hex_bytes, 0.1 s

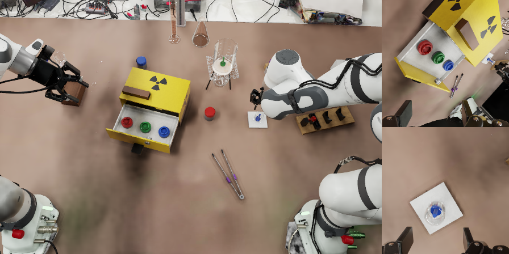R 319 1076 601, 3 100 1, 86 -2 -51, 66. L -362 912 575, 75 64 -15, 61 -59 53, 65. Camera 1184, 2 90 44, 100 -2 0

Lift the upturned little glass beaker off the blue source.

7E67F38027FF7F57FD41380080080080080080044E
